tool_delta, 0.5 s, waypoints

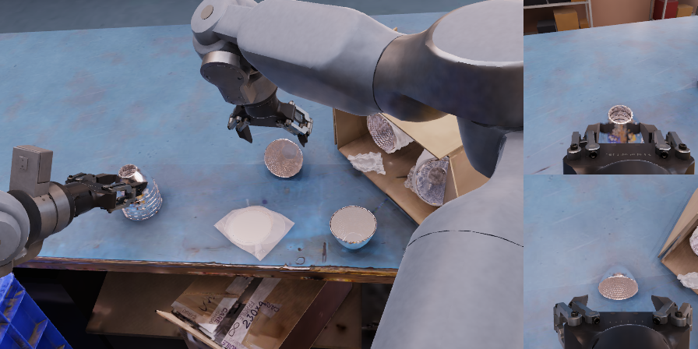R -58 627 677, 8 94 34, 97 0 -24, 89. L -313 650 641, 30 58 76, 92 2 -38, 56. Camera 719, -10 72 69, 99 13 0

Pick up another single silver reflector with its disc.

R498502557499500500493 L503507459500500500533
